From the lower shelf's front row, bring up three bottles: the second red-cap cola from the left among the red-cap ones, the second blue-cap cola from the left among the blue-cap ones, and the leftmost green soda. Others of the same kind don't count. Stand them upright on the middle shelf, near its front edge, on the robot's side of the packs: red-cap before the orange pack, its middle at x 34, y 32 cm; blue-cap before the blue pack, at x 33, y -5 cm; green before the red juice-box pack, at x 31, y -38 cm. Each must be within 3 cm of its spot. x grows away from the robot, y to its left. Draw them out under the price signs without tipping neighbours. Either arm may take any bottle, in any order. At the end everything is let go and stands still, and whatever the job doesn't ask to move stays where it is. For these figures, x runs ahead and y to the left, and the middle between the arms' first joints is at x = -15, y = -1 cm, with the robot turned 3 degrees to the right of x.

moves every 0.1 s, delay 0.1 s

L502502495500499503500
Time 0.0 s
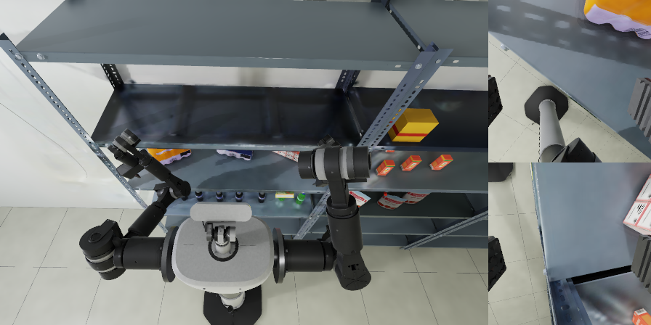C556 R593746398498596527504473596080e548621331 L385743403501595531576479561080e429747377

L502502492500498506500
L508507483498495513500
L513511475497493519500e501542475
L518525470496493526500e499564455
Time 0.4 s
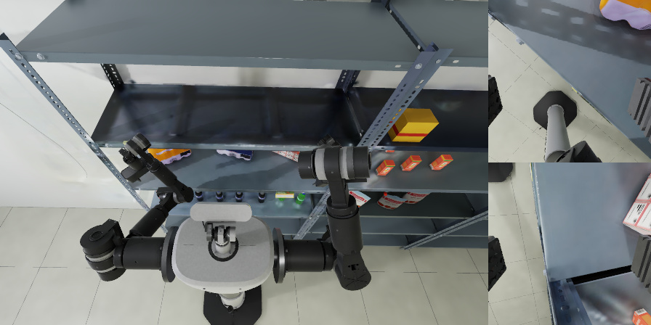C556 R593746398498596527504473596080e548621331 L388745397486595529574491566080e432755370

L516538468495491532500
L518553470496494529500
L517562473498497526500e475574412
L514567476501500524500e455566412
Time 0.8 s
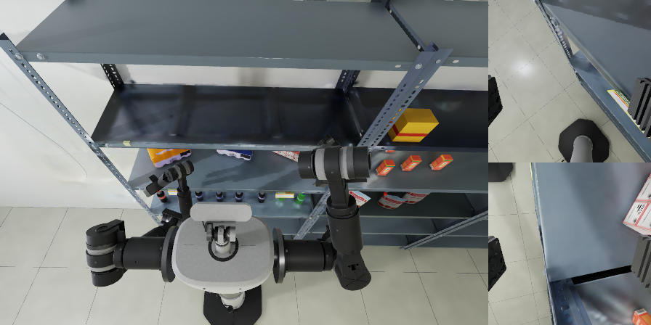C556 R593746398498596527504473596080e548621331 L395761385445581523562520576080e431782342

L508567482504503523500
L507569487507506519500
L507571492509509517500
L505572498511512515500e439517438
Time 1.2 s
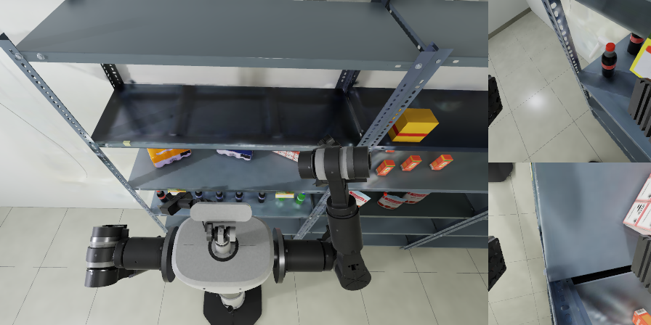C556 R593746398498596527504473596080e548621331 L402792379425555538558527577080e410803305

L503569503514514512500e438510454
L500567512516516510500
L499566520517518508500
L498563526517522505500
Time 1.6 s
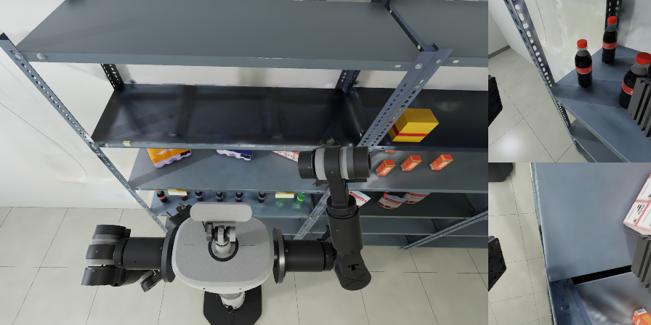C556 R593746398498596527504473596080e548621331 L406817384430535563570516569080e389806290

L495561529517524504500
L493558531515526503500e453494500
L492555533512527502500e461493505
L490549526507523501500
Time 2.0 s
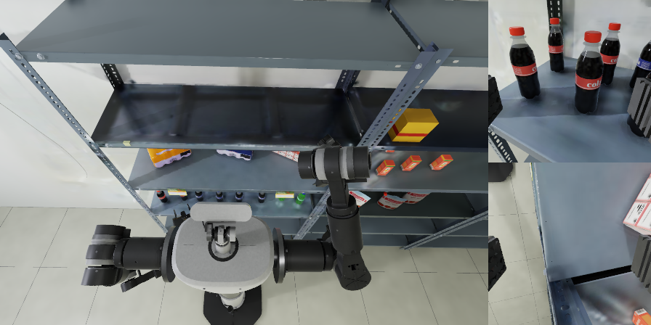C556 R593746398498596527504473596080e548621331 L409842397461514591592501539080e368805290

L489537522504519501500
L491523517503513501500
L491512512502507502500e496498498
L494505508501503501500e502500492
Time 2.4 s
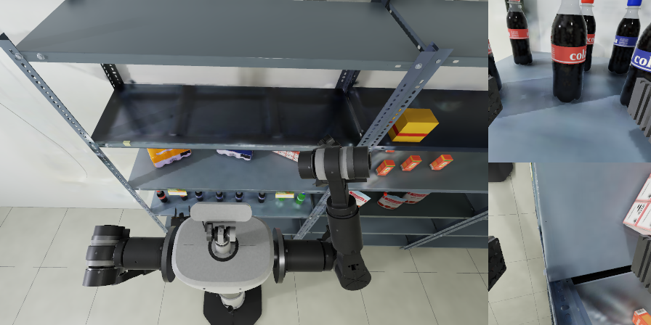C556 R593746398498596527504473596080e548621331 L407857404485507599599499515080e358802296

L492503501
L496500502
L496499502
L496499502
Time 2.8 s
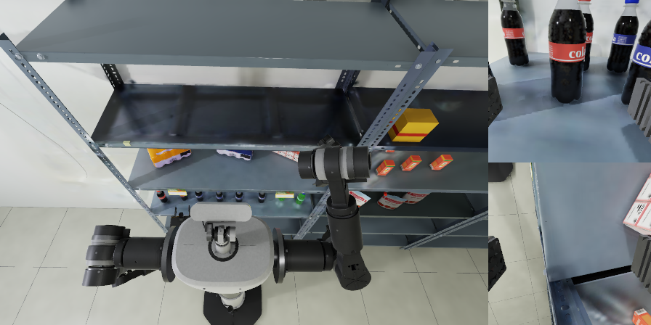C556 R593746398498596527504473596080e548621331 L406858405487507599599500513080e358803294

L496499502
L497499501
L498500501
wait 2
L498500510
L495500521
L493498535
L491498545e513503515
L492497546e516504514
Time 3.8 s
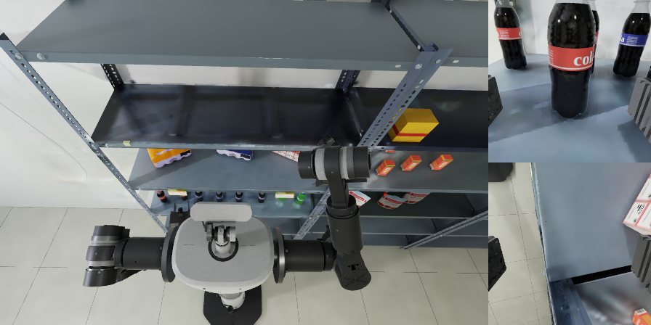C556 R593746398498596527504473596080e548621331 L404858416487507599599500513080e359803300

L490499542
L494498534
L496497527
L498499518500500500488e509501506
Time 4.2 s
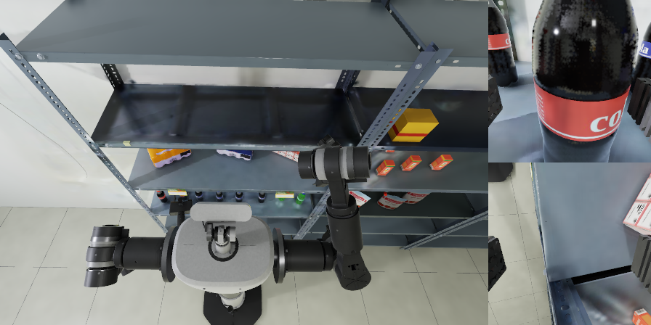C556 R593746398498596527504473596080e548621331 L401858432487507599599500513080e364803307

L499499511500500500488e509502500
L498499504500499500460
L499500500500500500463
L500500500500500500479
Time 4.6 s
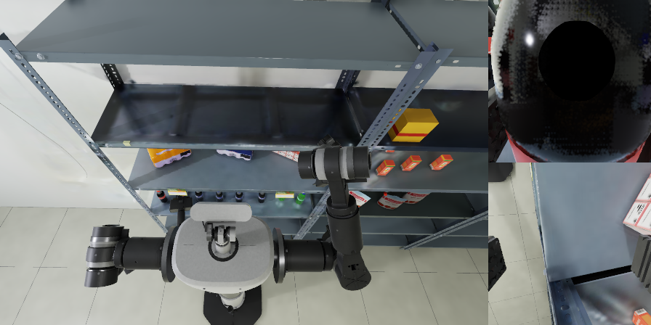C556 R593746398498596527504473596080e548621331 L400857436487507599599500514048e366804308

L500501500500500500485
L500500500500500500485
L500500500500500500485
L500494500
L500488500
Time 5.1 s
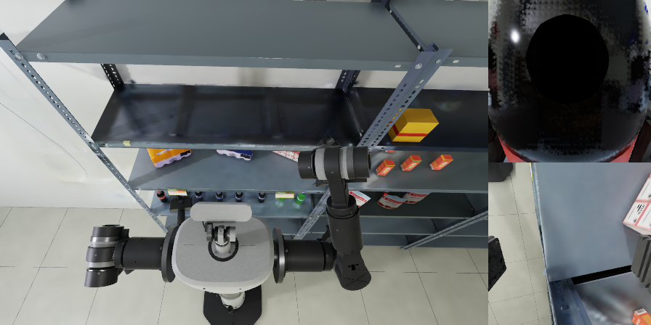C556 R593746398498596527504473596080e548621331 L400857436487507599599500513048e366804308

L499492500
L499498500
hold
hold
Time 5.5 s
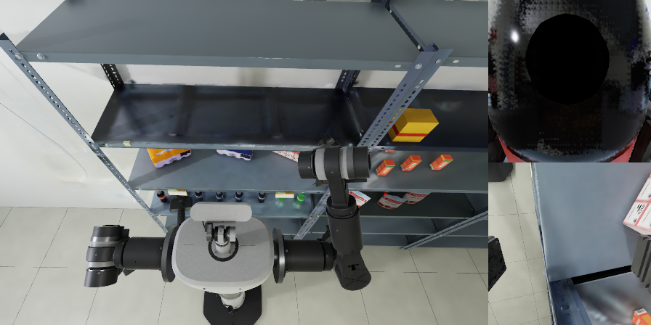C556 R593746398498596527504473596080e548621331 L401855435487508599599500513048e366804306

L500498494500499500490
L501497488500497500490
L502496477500495500490
L503494470500494499490
L504493462500493499490
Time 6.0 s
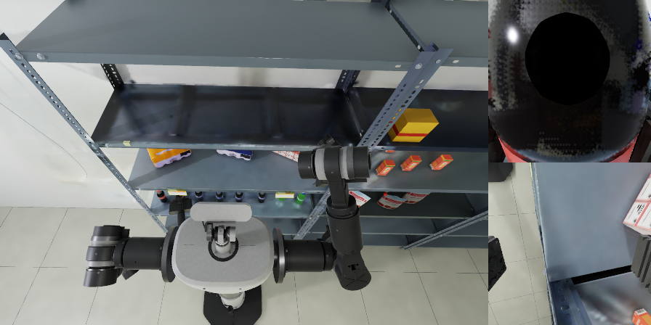C556 R593746398498596527504473596080e548621331 L400853429481507598598501519048e367804301

L504492458500492500490
L505488451499491499490
L505483445499489499490
L505477442499488499490
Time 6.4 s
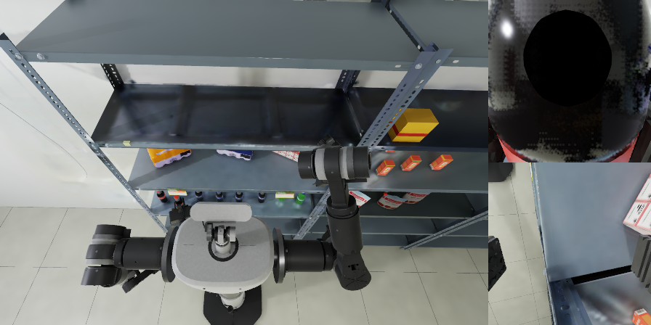C556 R593746398498596527504473596080e548621331 L401847411468506595595501532048e371804286

L506471441500487499490
L506462448500486499490
L506454455499486499490
L505446468500487498490
